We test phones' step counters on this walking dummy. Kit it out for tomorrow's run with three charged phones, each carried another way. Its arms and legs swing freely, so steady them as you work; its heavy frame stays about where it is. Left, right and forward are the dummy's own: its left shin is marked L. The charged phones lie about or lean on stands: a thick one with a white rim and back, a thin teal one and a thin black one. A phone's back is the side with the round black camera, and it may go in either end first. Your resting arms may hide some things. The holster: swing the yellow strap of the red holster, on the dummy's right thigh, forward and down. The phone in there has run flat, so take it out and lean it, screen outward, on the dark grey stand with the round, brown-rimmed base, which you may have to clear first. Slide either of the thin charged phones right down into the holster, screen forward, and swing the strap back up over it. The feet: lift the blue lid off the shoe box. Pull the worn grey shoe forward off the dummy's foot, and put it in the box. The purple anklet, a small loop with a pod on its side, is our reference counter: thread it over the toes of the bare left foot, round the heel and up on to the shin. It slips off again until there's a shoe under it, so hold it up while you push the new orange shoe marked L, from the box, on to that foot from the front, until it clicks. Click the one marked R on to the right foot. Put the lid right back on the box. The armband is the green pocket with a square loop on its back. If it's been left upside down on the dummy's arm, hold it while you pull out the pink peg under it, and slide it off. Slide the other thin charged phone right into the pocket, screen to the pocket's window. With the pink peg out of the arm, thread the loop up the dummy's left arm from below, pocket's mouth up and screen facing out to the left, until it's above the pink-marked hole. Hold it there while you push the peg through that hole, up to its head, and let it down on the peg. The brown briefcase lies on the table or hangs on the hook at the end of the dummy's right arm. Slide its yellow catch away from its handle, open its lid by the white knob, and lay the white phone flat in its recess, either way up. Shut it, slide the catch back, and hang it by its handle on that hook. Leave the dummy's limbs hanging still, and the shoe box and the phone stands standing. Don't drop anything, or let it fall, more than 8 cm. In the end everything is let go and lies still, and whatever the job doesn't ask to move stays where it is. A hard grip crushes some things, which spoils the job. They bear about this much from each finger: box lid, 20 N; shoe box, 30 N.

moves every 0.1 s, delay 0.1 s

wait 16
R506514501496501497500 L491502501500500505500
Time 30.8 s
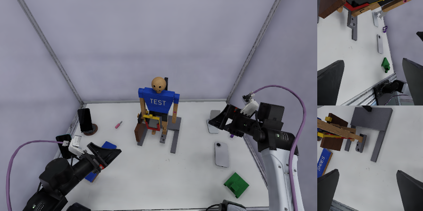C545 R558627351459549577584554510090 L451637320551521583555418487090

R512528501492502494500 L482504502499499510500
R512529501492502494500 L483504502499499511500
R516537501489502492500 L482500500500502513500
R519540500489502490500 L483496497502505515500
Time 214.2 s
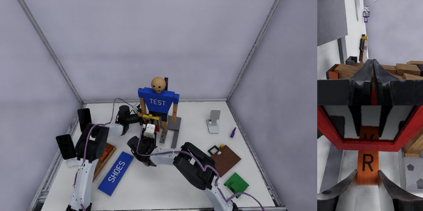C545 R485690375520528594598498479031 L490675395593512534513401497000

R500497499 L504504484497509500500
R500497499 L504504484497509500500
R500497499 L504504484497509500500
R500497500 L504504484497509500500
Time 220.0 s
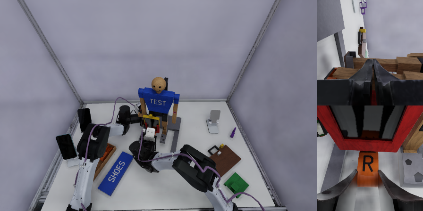C545 R485689372518521596598500482031 L491675393596509526510401494000

R501520505497497492490 L501504494496500502500
R501519505500501499490 L501504494496500502500
R500519505501507506490 L501504494496500502500
R500519505500505503490 L501504494496500502500
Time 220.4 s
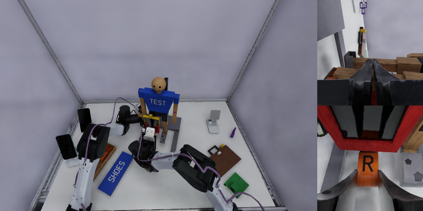C545 R485689372518522596598499481031 L491675392596509526511401495000

R501519506499502499490 L501504494496500502500
R501514506 L501504495497500502500
R501508505 L501504495497500502500
R501508505 L501504495497500502500
R501508505 L501504495497500501500
R501508505 L501503495497500501500
R501508505 L501503495497500501500
R501508505 L501503495497500501500
R501508505 L501503495497500501500
R501508505 L501503495497500501500
R501508505 L501504495497500501500
R501508505 L501503495497500501500
R501508505 L501503495497500501500
R501508505 L501504495497500501500
R501508505 L501503495
R501508505 L501503495
R500504502500500499514 L501503495497500501500
R500500500 L501504495497500501500
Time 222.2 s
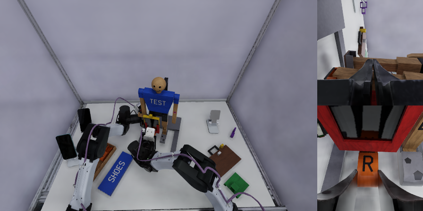C545 R485689372519522596598500481031 L490675392596510526511401496000

R500500500500500500510 L501503495497500501500
R496525495493495494500 L497499503500497501500
R496554496487493488500 L496499505500497501500
R496581493482491481500 L495498505501497501500
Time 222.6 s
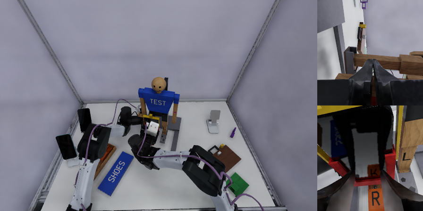C545 R485665373525508596594523474041 L492677389597511523511401499000

R493604495477488475500 L495497506501497501500
R494607496476488474500 L495497506502497501500
R494607496476488474500 L496497506502497501500
R494607496476488474500 L496497506502497500500
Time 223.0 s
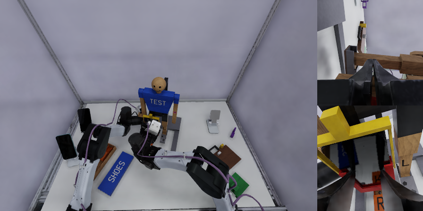C545 R485661372526506596592527473041 L492677389597512523512401500000

R494607496476488474500 L496497506502497500500
R494607496476488474500 L496497506502497500500
R494606496476488474500 L496497506502498500500
R495600495476488475500 L497497505
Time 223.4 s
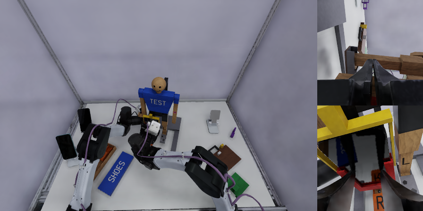C545 R485664373527507596593526473041 L492677390596512524512401500000

R495592494477488476500 L497497504
R496585494478488477500 L497498503
R496574493481489480500 L497498502
R496562490482490483500 L498498502
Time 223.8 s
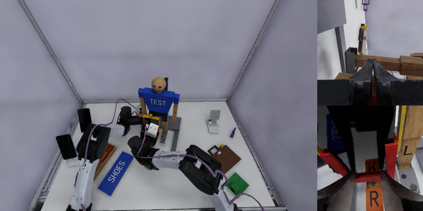C545 R485674374525512596595517474041 L492677390596512525513401499000

R496554489483492486500
R496554487482492486500
R496553486481493486500
R495541488485494489500
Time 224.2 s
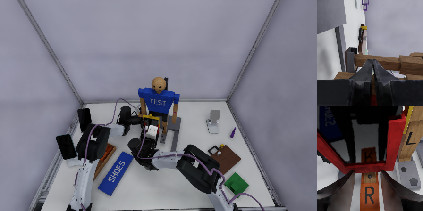C545 R486682373523517596596511475041 L492676390596512524512401499000

R493530490488494492500 L501499502
R491522492491494494460 L501499503
R490519493492494494460 L501499503
R490519494492495494474 L500499504
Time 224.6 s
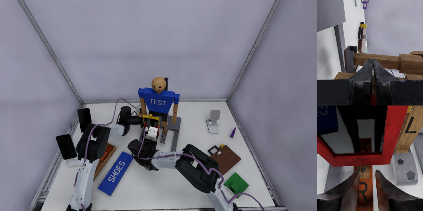C545 R487686371523521595597506475013 L492676389597512523512401499000

R490518493492495494500 L500499504
R491518493493495494500 L500499504
R494518492494496495500 L500499503
R498517493494496495500 L500500502
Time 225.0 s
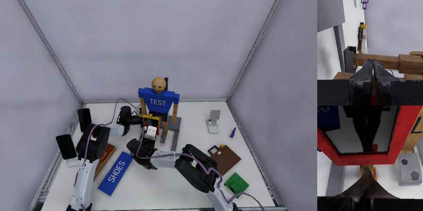C545 R485686372523523595597505476000 L492676390597511523512401499000

R499516494495497495500 L500501502
R499516494495497495500
R499515494495497496500 L500501502
R500515494495497496500 L500501502
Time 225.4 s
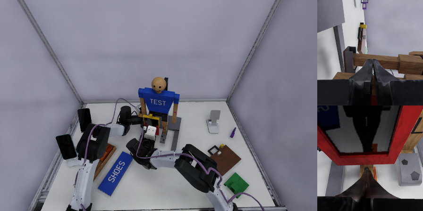C545 R485686372523523595597505475000 L492676390597511523512401499000

R500515494496497496500
R500515494496497496500
R500515494496497496500
R500515494496497496500
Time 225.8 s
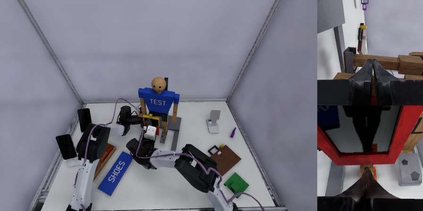C545 R485686372523523595597504475000 L492676390596512524512401499000

R500515494496497496500
R500515494496497496500
R500515494496497496500
R500515494496497496500
R500506495498498498540
R499497496500500500540
R497498481500500499537
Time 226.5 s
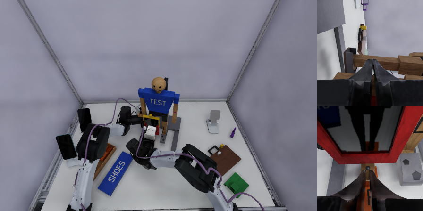C545 R484687371521524595597504477023 L492676390596512525512401498000

R497493471502503500507
R497485473505504503500
R499487473504503504500
R504487479503504504500
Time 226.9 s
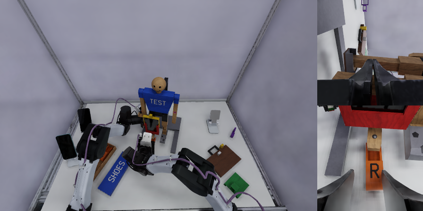C545 R480694361516531594599498484044 L492676390596512525512401498000

R508488483502504504500
R508485489503504504500
R506485491503503505500
R503484493503502506500
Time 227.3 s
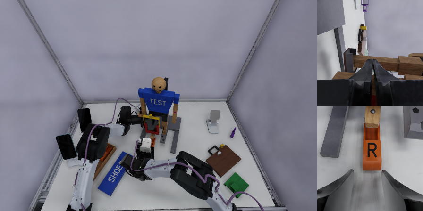C545 R481698355517535592599495484044 L492676390596512525512401498000

R501483495503501506500
R501481497504501507500
R500480499504502507500
R500478500505502507500
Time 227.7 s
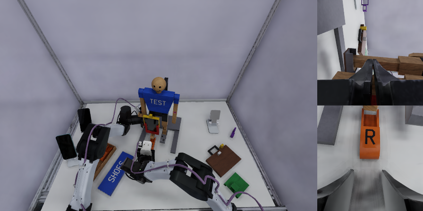C545 R482702351516540590599493486044 L492676390596512525512401498000

R498477500505501507500
R498478500505501507500
R498478500505501506500
R498478500505501506500
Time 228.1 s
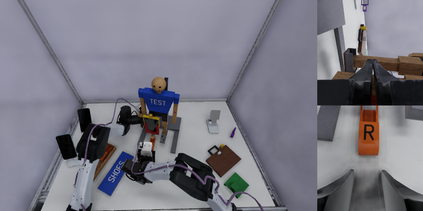C545 R482702350515541590599494486044 L492676390596512525512401498000

R499477501505501505500
R499477502505501505500
R500477502505501505500
R499477502505500505500
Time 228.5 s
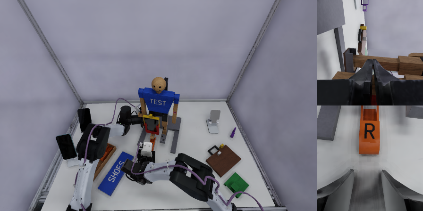C545 R481702349515541590599495486044 L492676390596512525512401498000

R499478503505501504500
R498478505505501505500
R496481507505502504500
R498487506504502503500
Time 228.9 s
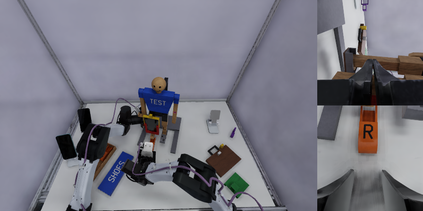C545 R482700348513541590599498487044 L492676390596511525512401498000

R499493505503501501500
R499495505503501501500
R498495504
R499497502
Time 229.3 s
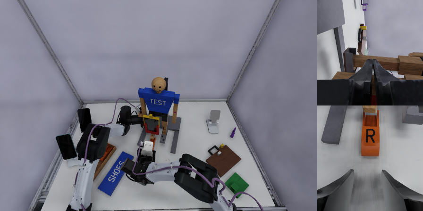C545 R481698349513539591599500486044 L492676390596511524512401498000

R500498501
hold
hold
hold
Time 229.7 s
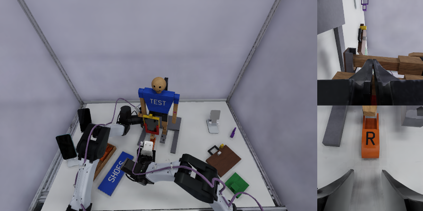C545 R481697349513538592599500486044 L492676390596511524512401498000

hold
R502504508
R505507515
R506510519499500500500
R509514519
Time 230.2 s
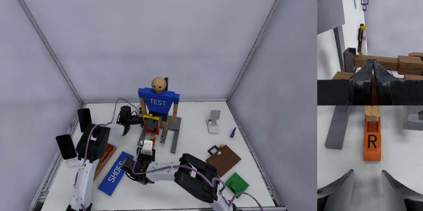C545 R480696352513537592599501486044 L492676390596511524512401498000

R508518515497499498500
R506521510496498497500
R505524507495497497500
R505527503494497497500
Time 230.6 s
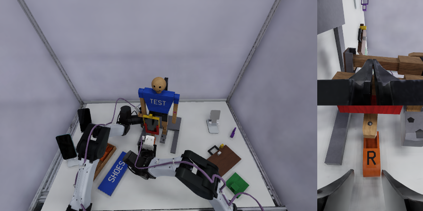C545 R481694358514534593599504484044 L492676390596511524512401498000

R506529503494497497500
R506531503494497496500
R507532504494497496500
R506532503493498496500
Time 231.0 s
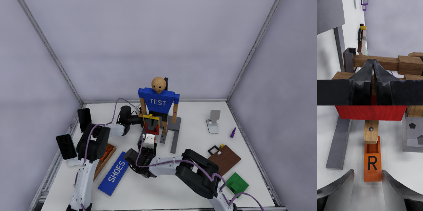C545 R481693360513534593599504484044 L492676390596511524512401498000

R506532500493498496500
R505531498493498496500
R504529497493497496500
R504528497494497497500
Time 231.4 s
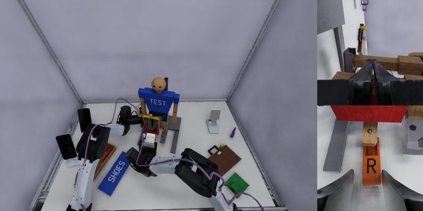C545 R482694361514534593599504484044 L492676390596511524512401498000

R504528497494497497500
R504525497494498497500
R504518498496499497500
R502508499
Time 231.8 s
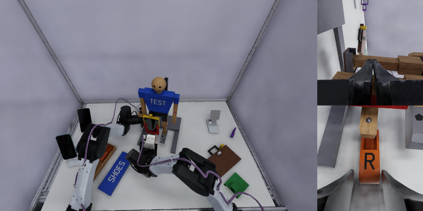C545 R483700360513538592599501486044 L492676390596511524512401498000

hold
hold
R501498500500500500460
R500498500500500500460
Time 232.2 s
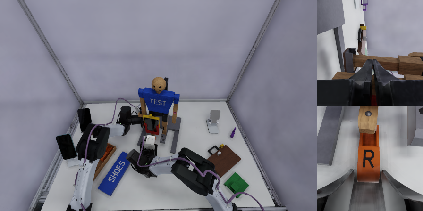C545 R483702360513539591599500486037 L492676390596511524512401498000

R500498500500500500469
R500498500500500500470
R500498500500500500470
R500498500
R500498500
R500498500
R500498500
R501498500
R500498500
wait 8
R498492492 L501498505504499499500
R496486484 L502496509507499498500
R492485470 L502496509507499498500
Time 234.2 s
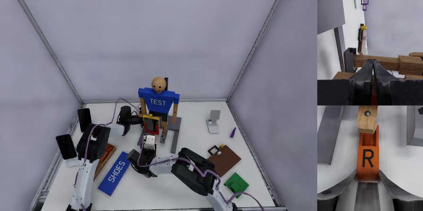C545 R484702360513540591599498486031 L492676390596511525512401498000

R487485463 L502493509506499498500
R485485466503501504490 L502487508506499499500
R486483473506505504490 L502483508506499498500
R489481481508508504490 L502483508506499498500
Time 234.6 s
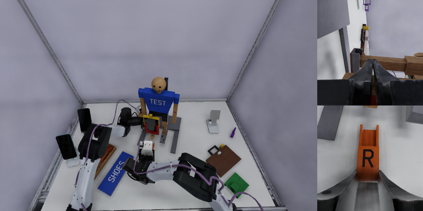C545 R481701348511543590599494490031 L492679390596511525512401498000

R490480486509510504490 L501483508506499499500
R495486490509509502490 L501485507505499499500
R500494497508509499490 L501490505504499499500
R505501504508508497490 L500494502
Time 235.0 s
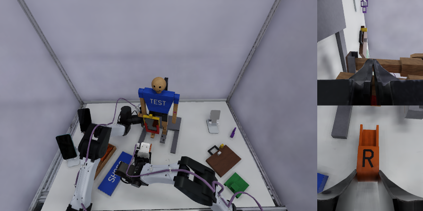C545 R477694344514541590599500484031 L492676392596509525511401494000

R504503506507507497490 L500496501
R503501508507505498490 L500497501
R502500511507504499490 L500497501
R502500514507503500490 L500498501
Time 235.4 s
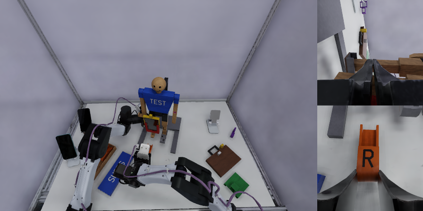C545 R478694343518539590598498481031 L492676392596509525511401493000

R502500516506503500490 L500498501
R501500515506502500490 L500498500
R500501510506501499490
R499501506506501499490
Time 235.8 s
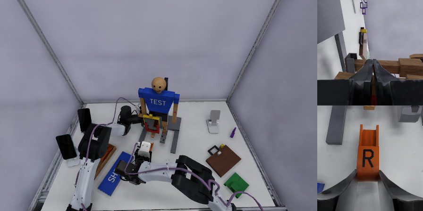C545 R479694347520539590598499479031 L492676392596509526511401493000

R499502504505501499490
R500501504505501499490 L500498500
R500501504505501499490 L500498500
R500502503505501499490 L500498500
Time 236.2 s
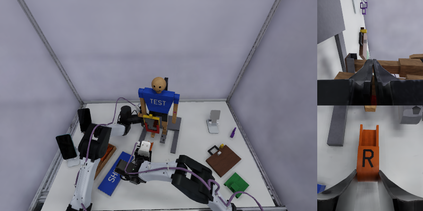C545 R479694347519538591598500479031 L492676393596509526511401493000

R501503502504501498490
R501504501
R501505500
R500503499
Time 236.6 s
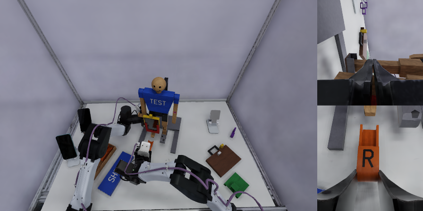C545 R479694348521534592598500478031 L492676393596509526511401493000

hold
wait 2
R501499503498499500490
R502497506
R503497510
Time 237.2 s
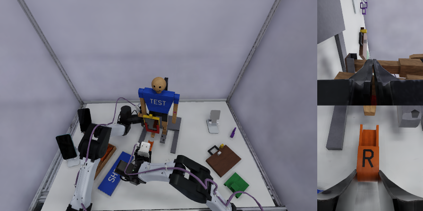C545 R479694349521533592598498479031 L492676393596509526511401493000

R503495513
R502495512498499503490 L500499499
R499494508498499503490 L499499498499500500500
R496493504498498504490 L499500497498500501500
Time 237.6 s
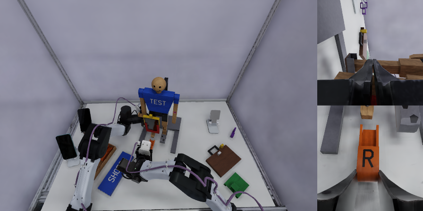C545 R481695351522533592598495478031 L492676393596509526511401493000

R494492502498498505490 L499501496497500501500
R495492501498499505490 L498503494495501501500
R495493501498499505490 L498507492493501502500
R496493501498499505490 L497510491492501502500
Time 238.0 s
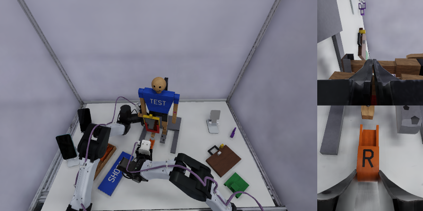C545 R481695352521533592598495479031 L492673393596508526510401492000

R497492501499499505490 L497512489491501503500
R498491501500500504490 L498512490492501502500
R498493501 L498513491493501502500
R500496503 L498512493494501502500
